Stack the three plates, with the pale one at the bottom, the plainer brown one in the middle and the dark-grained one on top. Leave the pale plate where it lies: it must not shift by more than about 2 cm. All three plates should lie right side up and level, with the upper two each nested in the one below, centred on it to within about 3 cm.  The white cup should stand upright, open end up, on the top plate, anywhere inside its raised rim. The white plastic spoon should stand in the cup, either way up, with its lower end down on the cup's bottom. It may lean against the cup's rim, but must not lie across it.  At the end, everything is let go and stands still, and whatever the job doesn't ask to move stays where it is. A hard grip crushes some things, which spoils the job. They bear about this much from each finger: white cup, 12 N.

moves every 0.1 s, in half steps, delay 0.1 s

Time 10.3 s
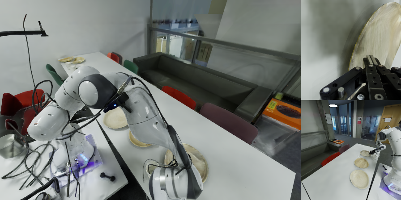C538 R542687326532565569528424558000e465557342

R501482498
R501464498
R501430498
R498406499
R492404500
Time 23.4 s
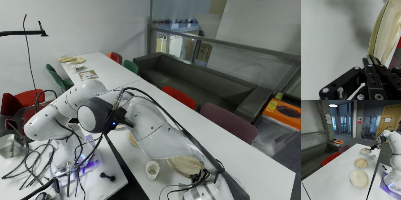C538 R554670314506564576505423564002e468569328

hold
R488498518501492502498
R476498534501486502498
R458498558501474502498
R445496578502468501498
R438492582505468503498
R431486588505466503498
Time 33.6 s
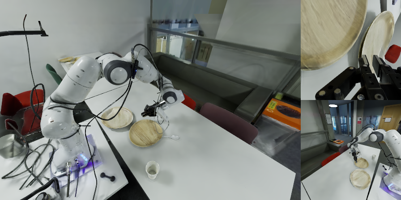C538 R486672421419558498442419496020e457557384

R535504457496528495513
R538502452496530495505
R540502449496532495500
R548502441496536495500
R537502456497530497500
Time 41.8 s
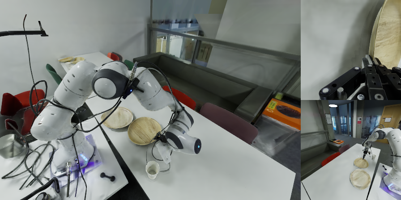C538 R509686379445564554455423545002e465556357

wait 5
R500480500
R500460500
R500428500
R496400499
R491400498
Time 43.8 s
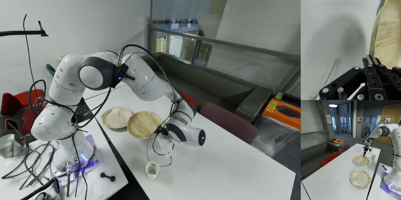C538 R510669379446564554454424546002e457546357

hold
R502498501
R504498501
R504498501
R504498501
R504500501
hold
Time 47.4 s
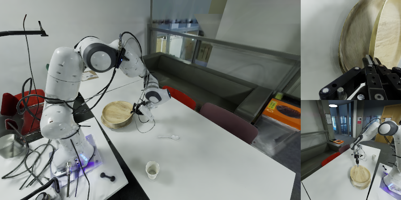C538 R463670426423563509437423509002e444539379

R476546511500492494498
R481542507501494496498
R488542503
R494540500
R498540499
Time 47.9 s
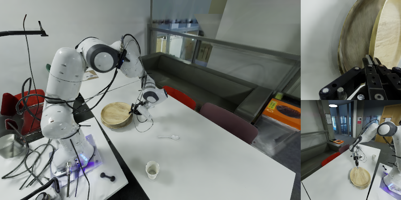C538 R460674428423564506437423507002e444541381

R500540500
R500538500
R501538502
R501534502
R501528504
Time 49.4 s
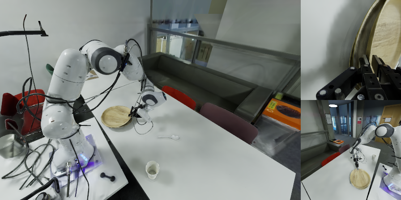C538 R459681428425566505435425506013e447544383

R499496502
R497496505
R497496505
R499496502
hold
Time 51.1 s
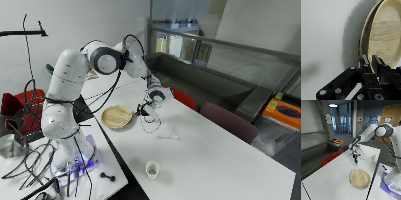C538 R475674425428569502431428513013e447544382

R539488404462494490500
R537490398461496488500
R528492417469496492500
R528492415469496492500
R531492410468496490500
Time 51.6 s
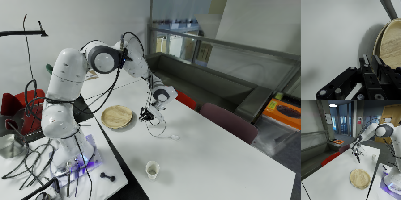C538 R482673410433573488427437525013e447543381

R534492401464494490500
R528492417471494492500
R528490415470496490540
R529490413468496490540
R534490401464496490540
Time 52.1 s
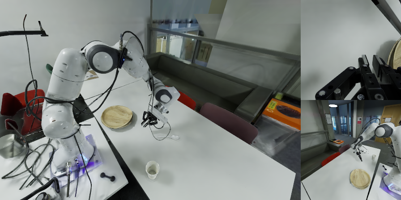C538 R488673396437574476423446534020e447543381

R526490418468496490540
R528492415468496490540
R529494413468496490540
R535494403464494490537
R528496417469496492529
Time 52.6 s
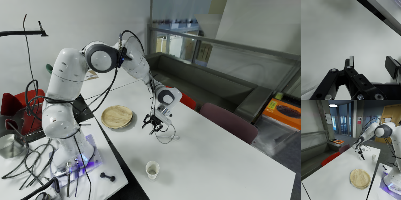C538 R495671382442573464420457542063e447543380

R530500415469496492520
R533502410466496491512
R538504400464494490500
R533506418468494490500
R537506417468496490500
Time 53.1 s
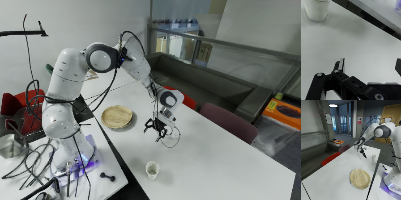C538 R500670366446569452418469548087e448543380

R542508415468494488500
R550508405465494487500
R544508421470494488500
R545510423470494490500
R544508427470494490500
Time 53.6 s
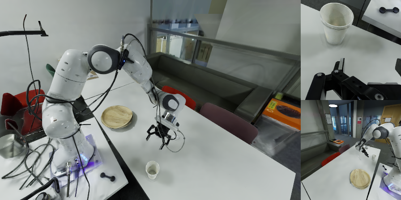C538 R505669352450564441416482552087e450545381

R545508431472494489500
R542510436474494491500
R539510445477494492500
R530510460482494495500
R528510467484494494500
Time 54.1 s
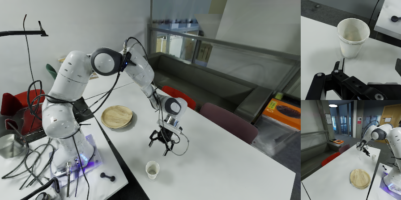C538 R509669342453559434416492553087e452548381

R527508470486494496500
R527508470486492496500
R526508468486492496500
R526508468486494496500
R524508468486494496500
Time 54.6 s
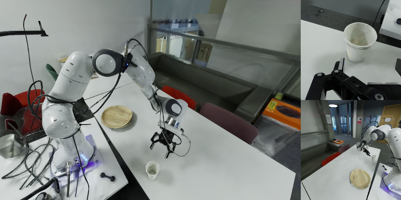C538 R511669339454556431415496553087e453550382

R523508473486494496500
R523510477489494497500
R520510482491494496500
R518510484491494498500
R517508487491494498500
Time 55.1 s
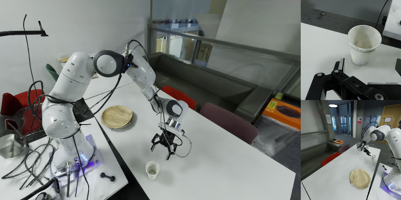C538 R512669336454555430416498553087e454551382

R517508487491494498500
R517508487491494498500
R514508490494494500500
R509508493
R505504496
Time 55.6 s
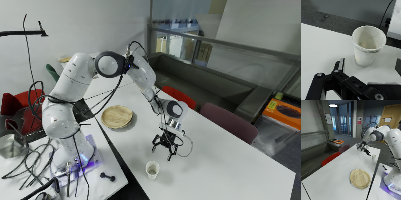C538 R514669335456553427414500552087e454552383

R502502499
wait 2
R497498503
R497498503
R497498503
R497498503
R497498503
R496498501
R496498501
R496498501
R496498501
R496498499
R496498499
R496498499
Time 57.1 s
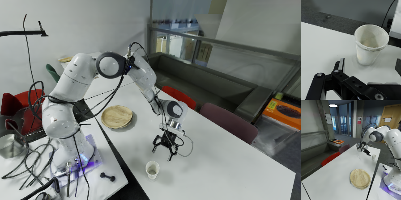C538 R515670335457553426414501551087e455553383

R496500499
R496500499
R496500499
hold
hold
hold
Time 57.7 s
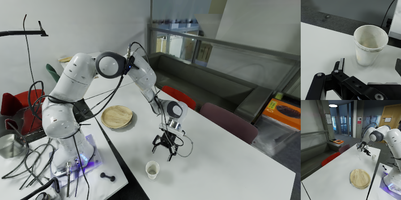C538 R514670335457553427414500551087e455552383

hold
R488512489
R476524480
R462538463
R457548450
R459548443
R465544443
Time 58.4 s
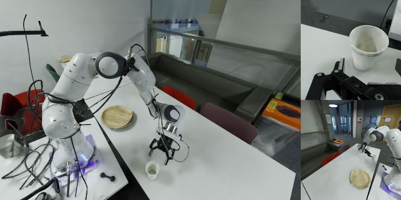C538 R508675330456552427414500551087e455552382

R473536447
R480530452
R490520465
R499512475
R506504484499498496477
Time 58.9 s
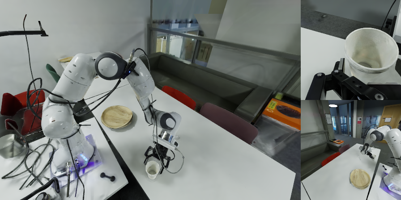C538 R502681323456553428414499552087e456552379

R509502489497498497477
R509500489497498497480
R509500489497498497489
R507500490
R504500493
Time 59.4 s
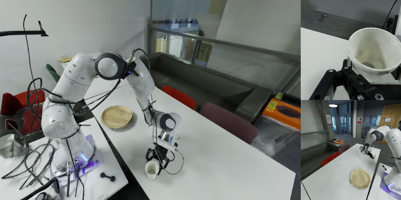C538 R503681322457553428414500551064e456552379

R503500497
hold
hold
hold
R501504498
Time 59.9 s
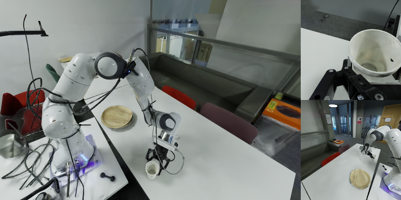C538 R503681321457553427414501551064e456552380

R501504498
R501482498
R502460499
R502430501
R499402504
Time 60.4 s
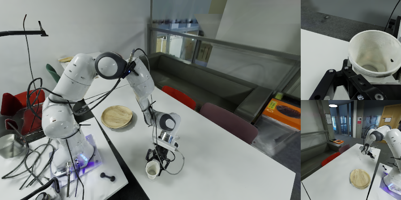C538 R504680320458552426414502550064e456552380

R494394508
R488396510505502503500
R484424509505502505500
R481450505506500507500
R480472504504500507500
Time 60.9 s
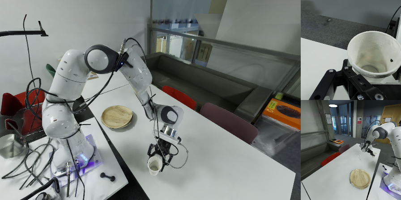C538 R506667321459553426414504551064e450545378

R480482504502500508500
R484484502502500508500
R487482504502500506500
R491484505
R493486506
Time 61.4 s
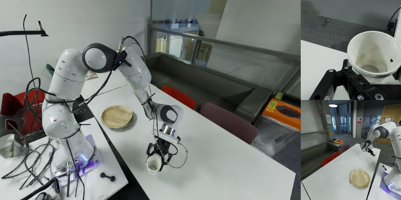C538 R504665321457552426414502551064e449543377

R495490504
R497496503
hold
hold
R500504500
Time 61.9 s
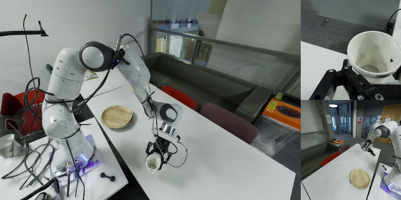C538 R503663321457553427414501551064e448542376

R502504501
R502504499
R504502499
R504502499
R504502499
R492498515500504500500
R480492533500508500500
R464484558500514500500
R452478578501520498500
R446476588503524497500
R443474593503526497500
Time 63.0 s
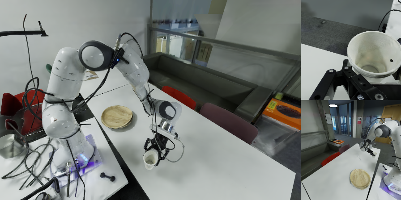C538 R499662327454551428416500554064e446541377

R441474594503526497500
R439476594503526497500
R452484574501522498500
R455486575501522498500
R455486582501524498500
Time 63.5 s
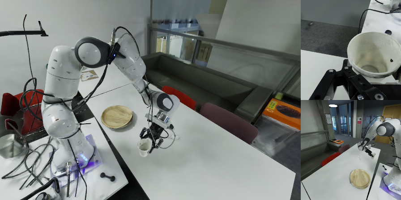C538 R491657342446552434423500563064e442538378

R452486593501526498500
R464488577501522498500
R470488583501522498500
R474490591501524498500
R473490603501528498500
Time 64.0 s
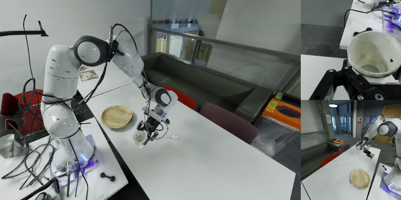C538 R484655353440552439429501570064e440537379

R480494585501522498500
R479496587501522498500
R476502592502524499500
R473502603500528500500
R480504585500522500500
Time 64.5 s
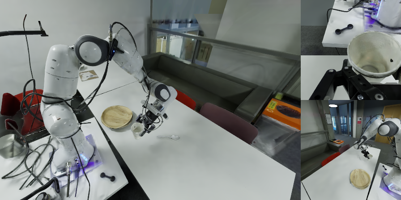C538 R479653368434553447438500578064e439537381

R471506579498522501500
R458510579498524501500
R443510585498528501500
R453510569498522501500
R443508564498522501500
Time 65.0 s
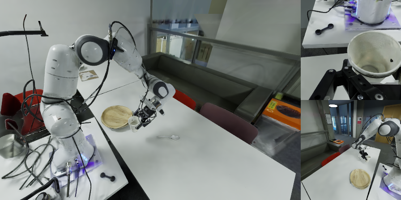C538 R473653381428553455447500585064e438537382

R431508563500524500500
R418506569500526500500
R430502555500522500500
R432504561501522498500
R432506567501524496500
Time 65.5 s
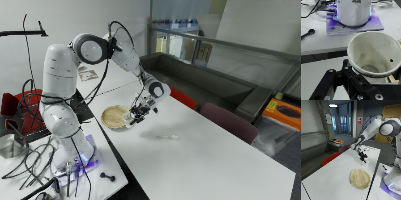C538 R462654391423551461455501590064e436536383

R426510577503528495500
R441512564503522495500
R442516568503524495500
R442518575503526495500
R439520584501528496500
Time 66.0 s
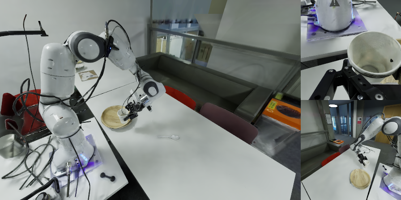C538 R451654401420551469465500594064e433534383

R451518568501522496500
R452518572500522494500
R452520580500526494500
R447520590500528494500
R458518572501524496500
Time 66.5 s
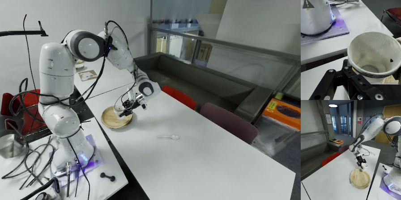C538 R442657413417551478475501597064e431533384

R458526572501524496500
R457534575501524496500
R455540577499526496500
R466552562499520496500
R479560543497516497500
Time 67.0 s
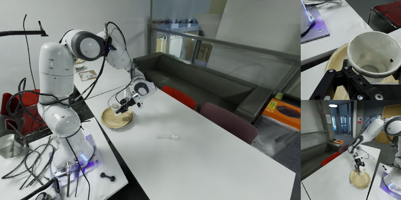C538 R435660425416552486484500599064e429534386

R490562530498514499500
R496560524498514499500
R500548521500512500500
R502542520500510500500
R502538520502508499500
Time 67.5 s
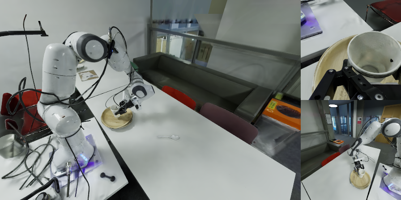C538 R432667427416552488487501599064e430536390

R504538522501508498500
R506540521501508498500
R506540521504508499500
R506540521504508499500
R506536521504508499500
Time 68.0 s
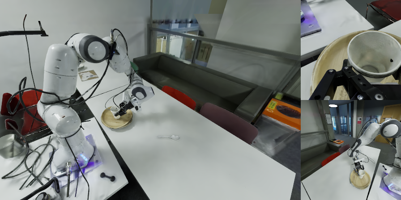C538 R431670427416553488488502599064e431537391

R506530521502506499500
R508524521502506499500
R508522523504506499500
R508520521504506499500
R508520521504506499500
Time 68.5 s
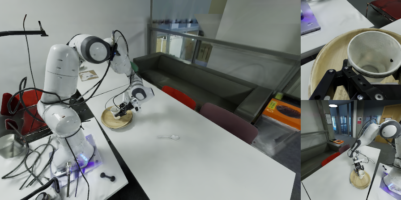C538 R431672427416553489488502599064e432539392

R507518517502506499523
R505514511500504500523
R504510505500502500520
R502504501500500500512
hold
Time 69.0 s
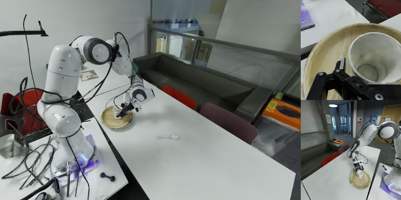C538 R432674430415553492491501600086e433540393

hold
R499496498
R499496496
R499496496
R497496497
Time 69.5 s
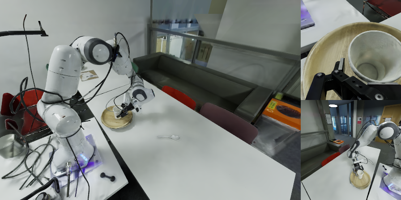C538 R433675430416553491490501600087e433541394

R498496499
R498496499
R498496499
R498496499
R498496499
R498496499
R498496499
R498496499
R498496499
R498496499
R497496497
R497496497
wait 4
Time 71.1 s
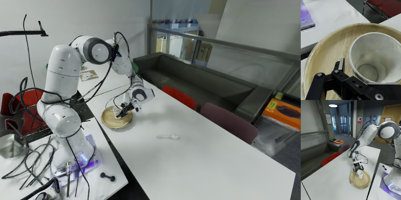C538 R432674429416553491490501600087e433540393

hold
R517490501
R535480505
R562464507
R584452509
R598444508499500496500
R603440504496498495500
R604436491495500483500
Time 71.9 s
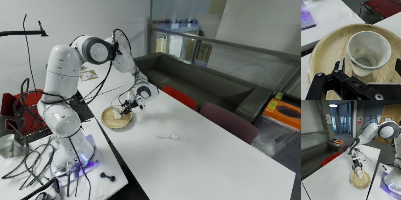C538 R442666431415553494492498600087e434539391

R601432482494502471500
R598456466492502465500
R593480455493504462500
R593506448493504460500
R591526441493506462500
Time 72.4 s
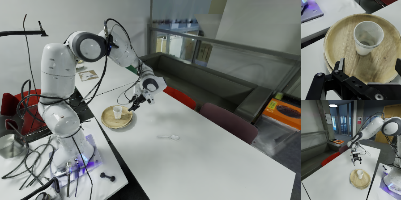C538 R459656428424565496494499600087e432534385

R588534437494504464500
R588536437494504464500
R564528455494502473500
R566524454496502472500
R572524453496500470500
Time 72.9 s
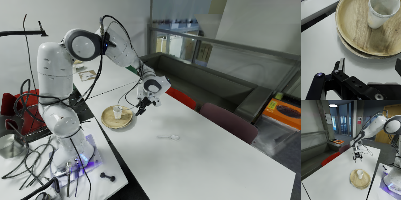C538 R474660419437578498498501600087e431532381

R584526445496500466500
R565520457497500474500
R568520454499500473500
R574522452498500471500
R586524444497500468500
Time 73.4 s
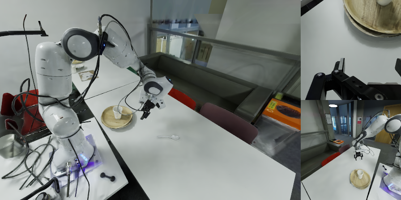C538 R485663412450586499502502600087e430531378

R564518455497498474500
R566518454497498474500
R574520452498498471500
R585522447499498467500
R566518454497498474500
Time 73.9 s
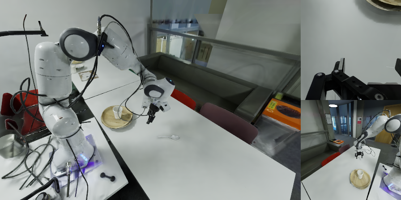C538 R498667405464593501505501600087e431530377

R567518452497498474500
R574520452496498472500
R585522447497498468500
R567520456497496474500
R563520457495496476500
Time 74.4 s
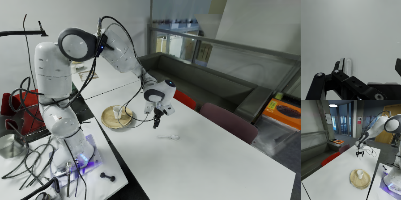C538 R508669398478597502508500600087e432530375

R562522462496496478500
R562522464496496478500
R559524465495496481500
R551524469495496483500
R542520478494496487500
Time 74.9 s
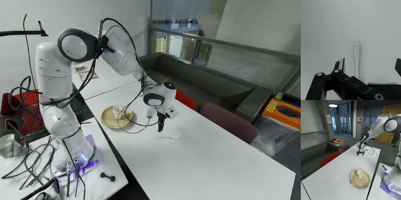C538 R518670391490600502510499600087e433530374

R537520483495496489500
R535518486495496491500
R535518484495494489500
R537518483497494488500
R536518481497496488500
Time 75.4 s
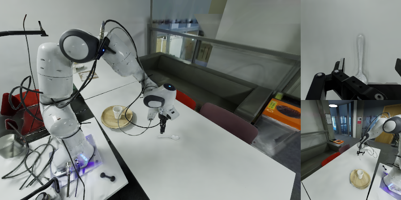C538 R522671389495600501510499599087e434531375

R534518482497496490500
R528518488498496492500
R523516493496496495500
R520516496496496495500
R518514499496496495500
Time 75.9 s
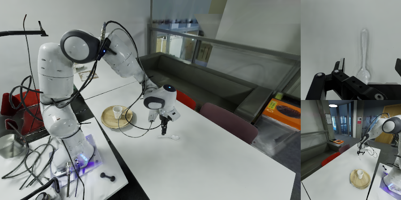C538 R524672387498600501510499599087e435532375

R518514499496496495500
R518514499497496497500
R515514500497496497500
R513510501
R511506503
R509500504
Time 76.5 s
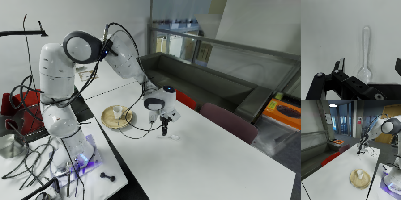C538 R525674386500600500509500600087e436533375

R505498503
R502496499
hold
R497498497
R497498497
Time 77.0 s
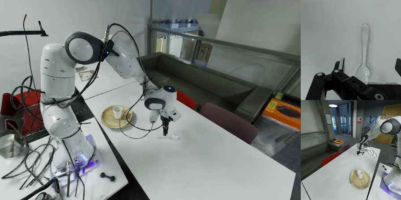C538 R527674387501600500509500600087e437533376

R496498499
R496498501
R496498501
R496498501
R496498501
R496498501
R496498499
R496498499
R496498499
R496498499
R496514501501500502465
R494530502501500502465
